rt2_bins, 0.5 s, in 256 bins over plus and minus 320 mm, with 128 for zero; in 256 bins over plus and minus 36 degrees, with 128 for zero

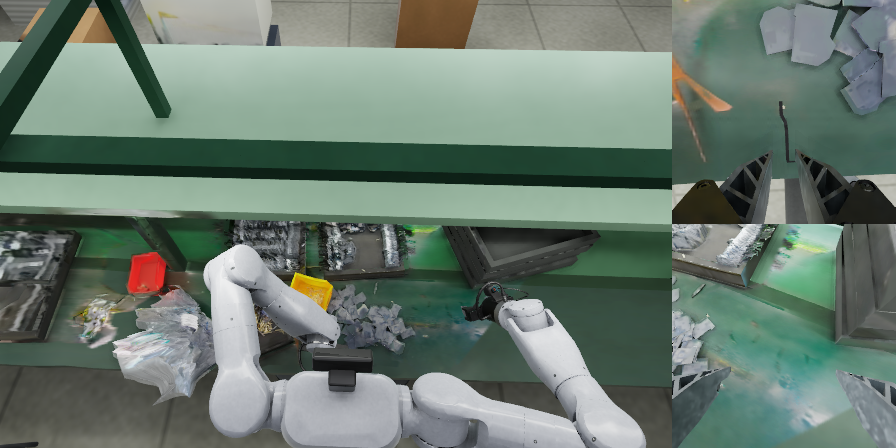R 346 -396 191, 50 22 -84, 39 -92 -2, 82. L 203 58 44, 1 0 -100, -5 -100 -1, 18. Camera -103 -2 1382, 52 3 -86, 4 -100 -1

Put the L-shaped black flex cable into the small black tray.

0 128 128 128 128 128 128 2 127 127 125 128 129 129 198
